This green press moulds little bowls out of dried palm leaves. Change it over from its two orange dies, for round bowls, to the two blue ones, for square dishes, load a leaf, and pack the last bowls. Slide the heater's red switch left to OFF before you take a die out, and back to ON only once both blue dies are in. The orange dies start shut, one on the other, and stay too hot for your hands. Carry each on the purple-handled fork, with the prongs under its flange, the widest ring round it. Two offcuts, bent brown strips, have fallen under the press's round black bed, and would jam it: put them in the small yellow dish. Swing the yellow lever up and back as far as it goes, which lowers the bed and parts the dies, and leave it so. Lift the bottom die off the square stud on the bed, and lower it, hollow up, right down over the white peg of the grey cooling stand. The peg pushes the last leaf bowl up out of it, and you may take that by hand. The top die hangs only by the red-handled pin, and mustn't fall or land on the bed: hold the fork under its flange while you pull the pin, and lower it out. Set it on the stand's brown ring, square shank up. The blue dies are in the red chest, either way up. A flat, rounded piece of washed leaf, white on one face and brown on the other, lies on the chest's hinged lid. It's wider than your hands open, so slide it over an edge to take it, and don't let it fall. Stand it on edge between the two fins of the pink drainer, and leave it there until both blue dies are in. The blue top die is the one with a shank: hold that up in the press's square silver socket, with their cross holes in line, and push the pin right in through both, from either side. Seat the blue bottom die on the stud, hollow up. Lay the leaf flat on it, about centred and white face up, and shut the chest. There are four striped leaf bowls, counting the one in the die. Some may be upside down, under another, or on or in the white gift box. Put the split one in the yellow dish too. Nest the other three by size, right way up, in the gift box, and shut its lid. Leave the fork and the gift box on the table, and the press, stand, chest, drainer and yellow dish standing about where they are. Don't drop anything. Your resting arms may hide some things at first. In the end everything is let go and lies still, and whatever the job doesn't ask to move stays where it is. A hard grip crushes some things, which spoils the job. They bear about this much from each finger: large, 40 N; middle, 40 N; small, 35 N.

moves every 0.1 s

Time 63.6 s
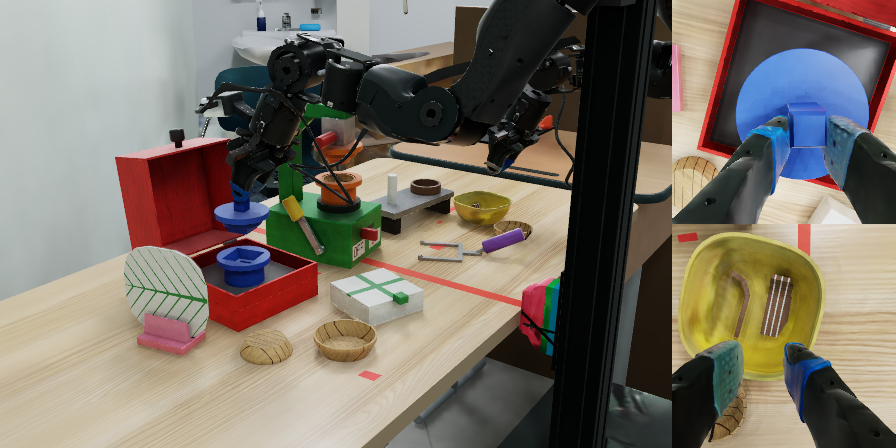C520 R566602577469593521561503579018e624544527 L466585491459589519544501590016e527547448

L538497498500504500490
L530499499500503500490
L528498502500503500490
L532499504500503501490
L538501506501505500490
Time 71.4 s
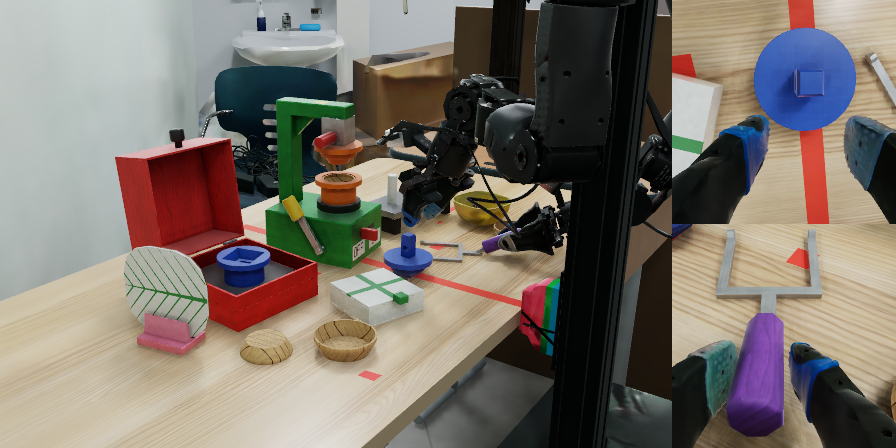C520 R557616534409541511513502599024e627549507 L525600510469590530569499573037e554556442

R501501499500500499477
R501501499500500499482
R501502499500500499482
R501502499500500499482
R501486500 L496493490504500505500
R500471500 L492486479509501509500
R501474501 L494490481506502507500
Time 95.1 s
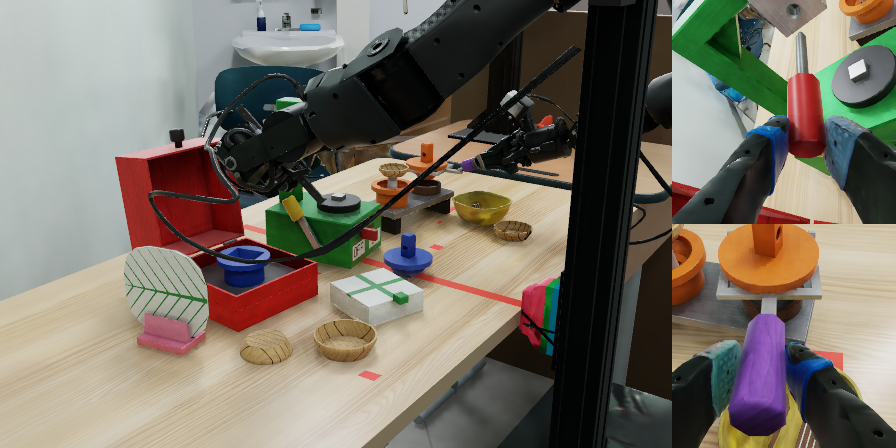C520 R555594575420540544548502587020e629547513 L483573512525524594565568466017e512535439

R500511500
R500510500
R500508500
R499506500
R499507500
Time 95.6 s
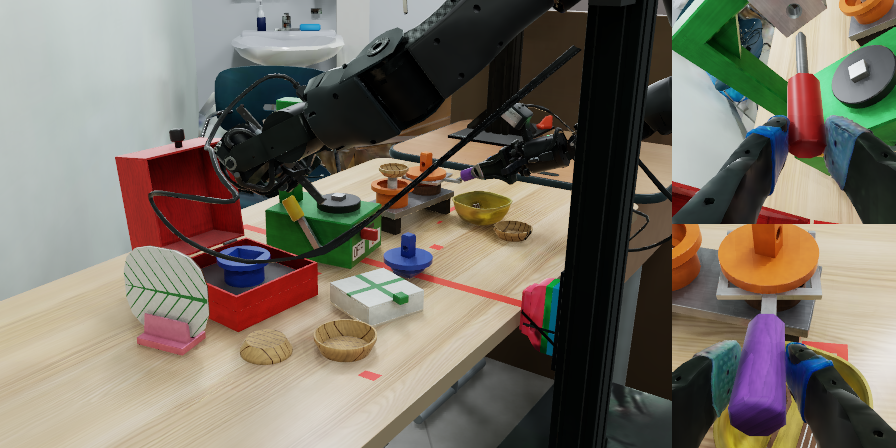C520 R554599575420540544548501588020e626548513 L483573512525524594565568466017e512535439

R500505500
R500505500
R500507500
R500506500
R501504499
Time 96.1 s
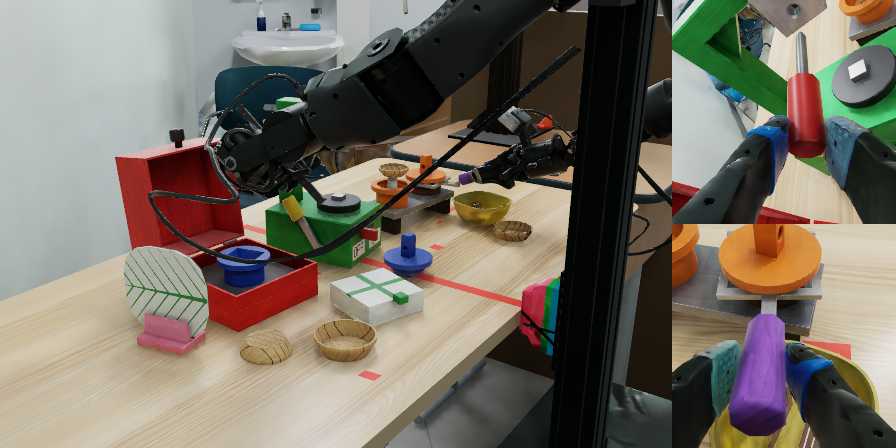C520 R554601576419539544548502588020e625548514 L483573512525524594565568466017e512535439

R502503499
R502503499
R501503499
R501502499
hold
R501502499
R501502499
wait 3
R506501499
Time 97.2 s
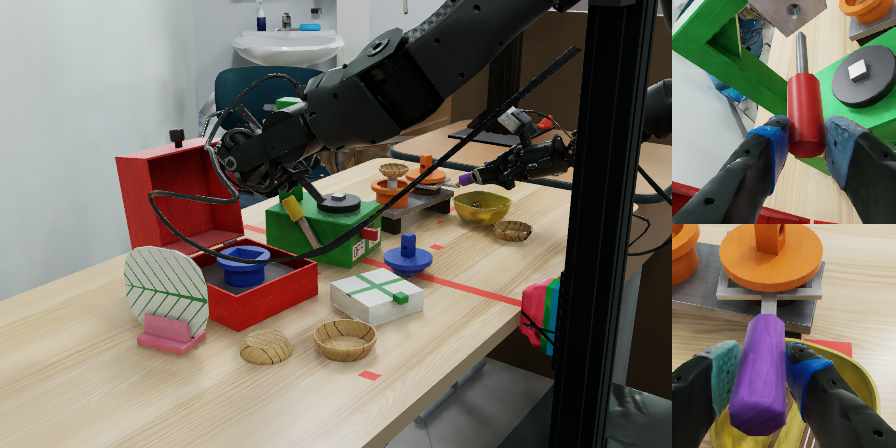C520 R554601575419539544548502588020e625548514 L483573512525524594565568466017e512535439

R511501498500501499490
R517501495
R520502492
R526501489
R530501486
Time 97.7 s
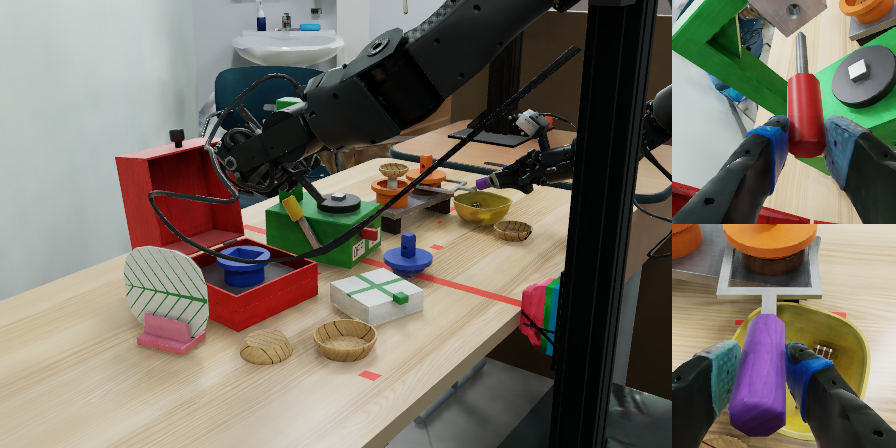C520 R562602570420540544549502587020e630546510 L483573512525524594565568466017e512535439

R534501483
R533497484
R521497492
R511494485501498500490
R506489475501496501490
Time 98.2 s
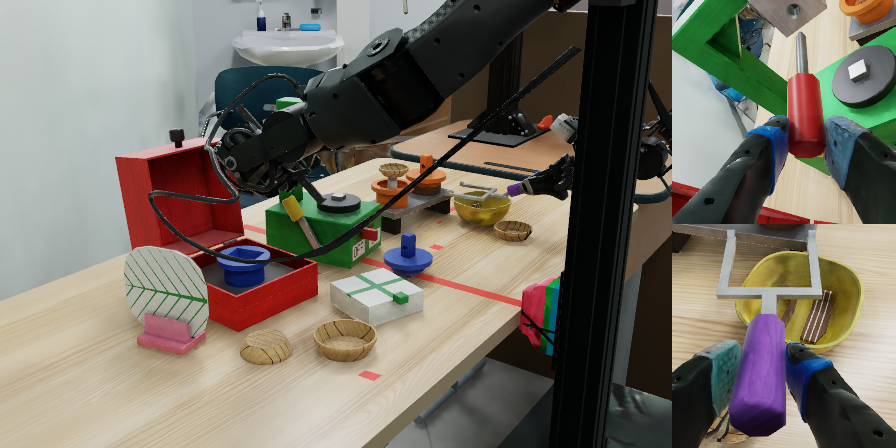C520 R573602561419541542547502588020e638541505 L483573512525524594565568466017e512535439

R509491466501496500490
R506494480
R502496479500498501490
R500495471501496501490
R502497462499495501490
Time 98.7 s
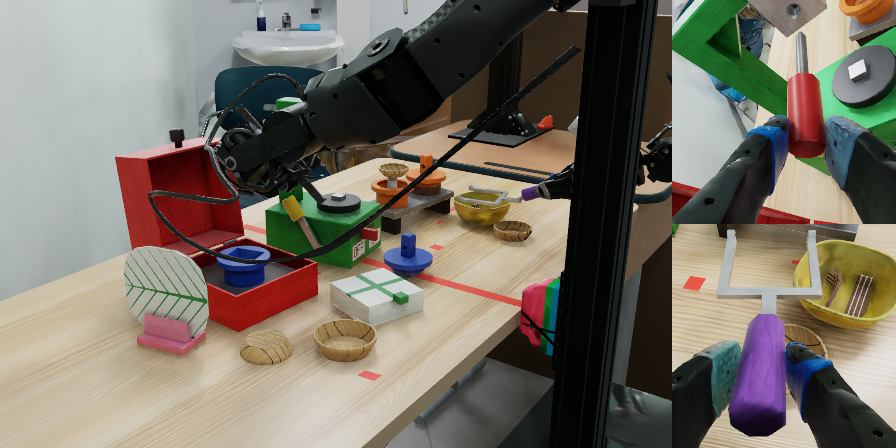C520 R575600547417541538542501591020e643536499 L483573512525524594565568466017e512535439

R500500462499495501490
R497502464500495501490
R495503464500495501490
R494504465500495501490
R493506465500494500490
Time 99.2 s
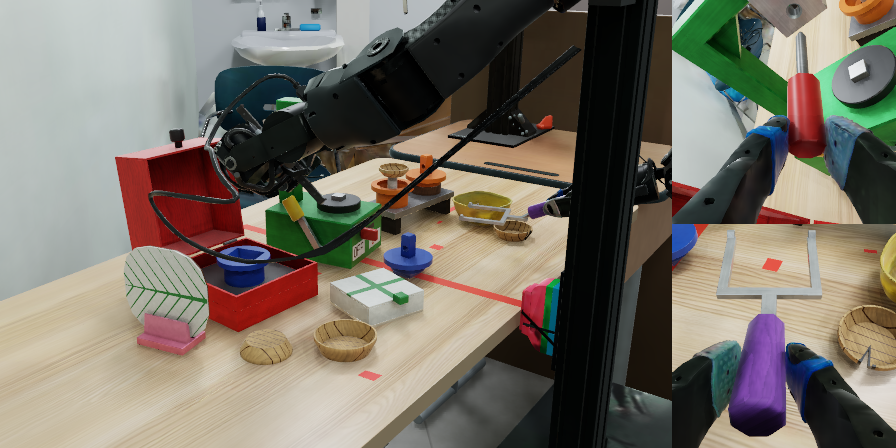C520 R573601529413540530533501594020e643535493 L483573512525524594565568466017e512535439

R493508466500494500490
R490512469500495500490
R486515471500495501490
R484513476500495502490
R490508486
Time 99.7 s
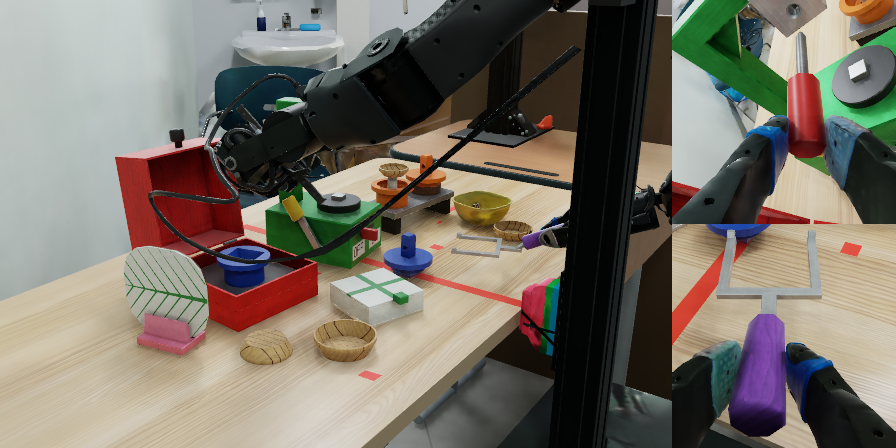C520 R567607514411540521524502597020e639538490 L483573512525524594565568466017e512535439

R491508492500498500490
R489510494
R488510494501498501490
R490508495
R493506497500498500490
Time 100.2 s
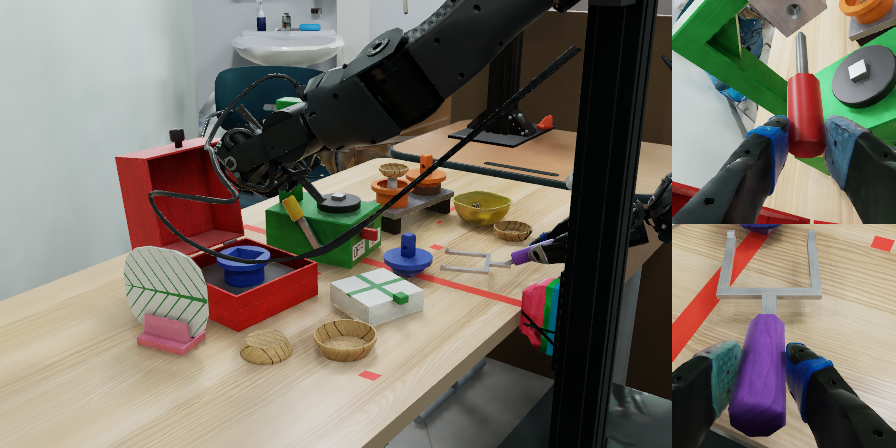C520 R563612510410540518521502598020e635542490 L483573512525524594565568466017e512535439

R494505497
R494505498
R495505497
R494504496500499501490
R493503495
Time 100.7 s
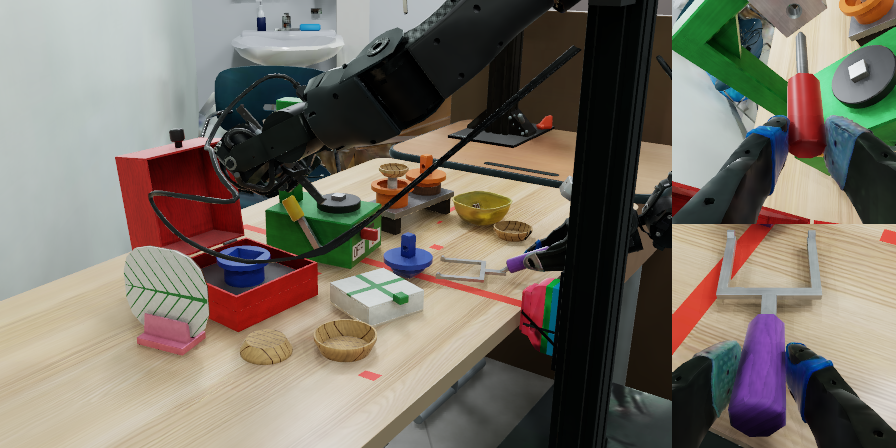C520 R561615510411541518520501598020e632544491 L483573512525524594565568466017e512535439

R493501494
R494499494
R495498494e500501503
R495498494e500501503
R494498493499497501490
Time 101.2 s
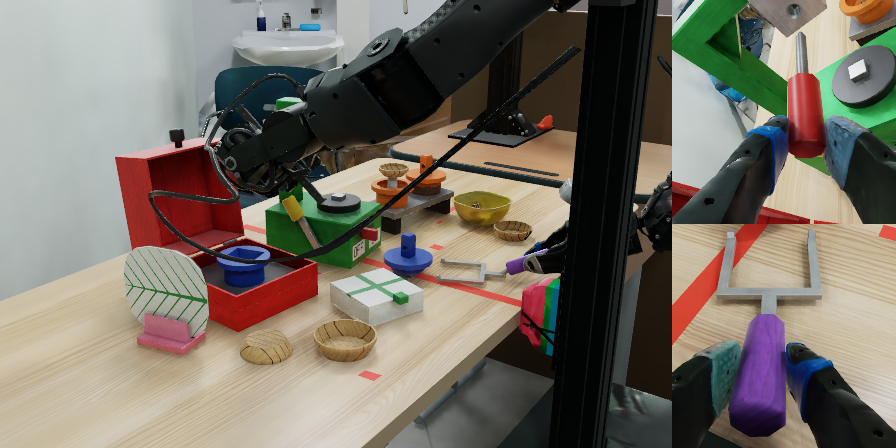C520 R561615510411541519521500598020e632545492 L483573512525524594565568466017e512535439

R494498493499497501490
R494498493
R495497493
R495497494
R483497495
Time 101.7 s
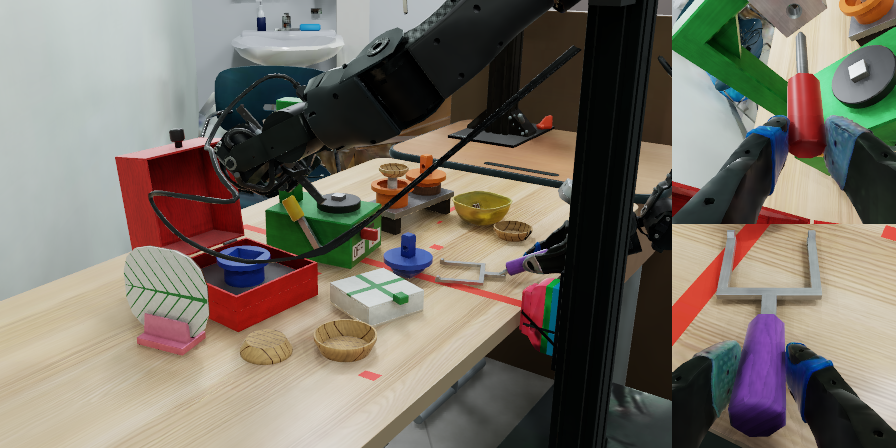C520 R561616510411542518520500598020e632545492 L483573512525524594565568466017e512535439

R472497497498498502490
R463495498498498503490
R500500500500500500490
R500500500500500500490
R503500498
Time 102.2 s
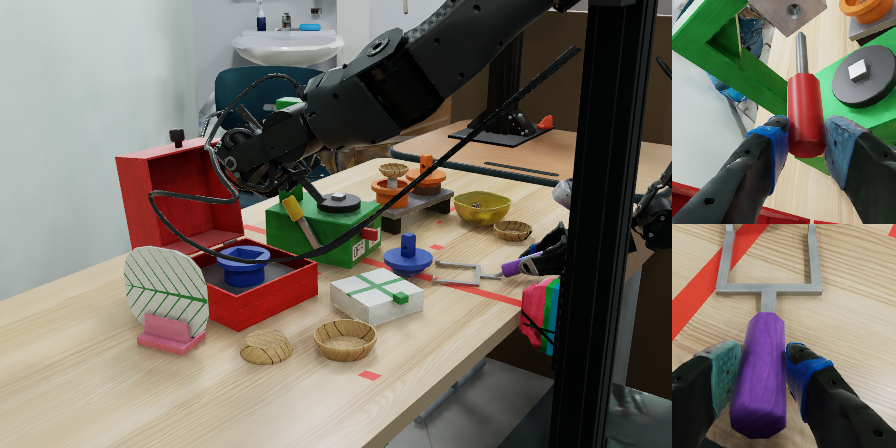C520 R560617511411543516518499598020e631545493 L483573512525524594565568466017e512535439

R502500499
hold
R504496502
R508493506500501500490
R504494506500497499490
R498497507500495499490
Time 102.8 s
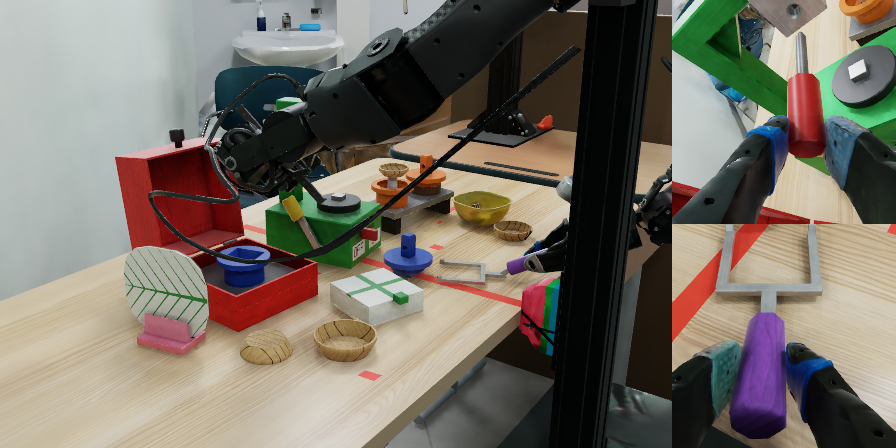C520 R561615511412545514516501599020e633544493 L483573512525524594565568466017e512535439

R493497507500494500490
R492497506500494500490
R492497506500494500490
R493498504500494500490
R496498504501496501490
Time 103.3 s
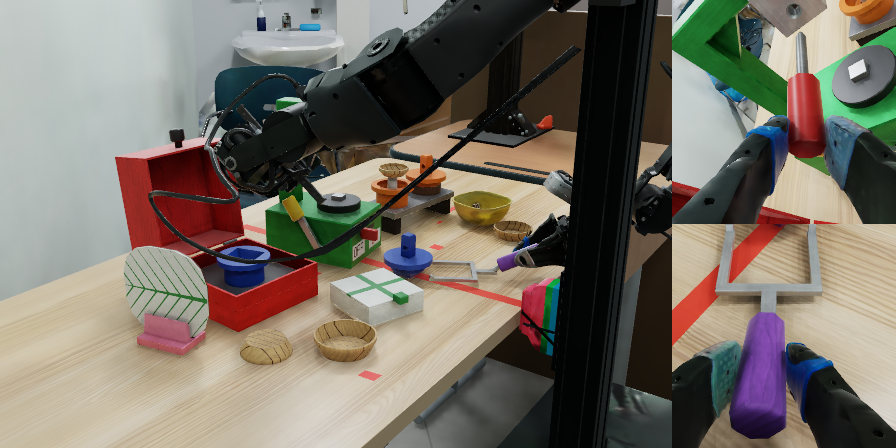C520 R558615512411545506507502600020e633545497 L483573512525524594565568466017e512535439

R499499503
hold
hold
hold
hold
hold
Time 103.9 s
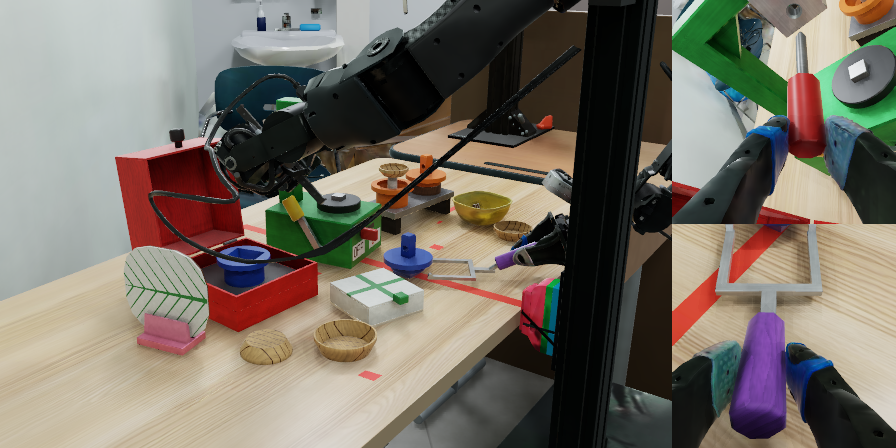C520 R558614513411544505506502600020e633545498 L483573512525523594565568466017e512535439

hold
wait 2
R495500501
R491501503
R482500503
R477500502
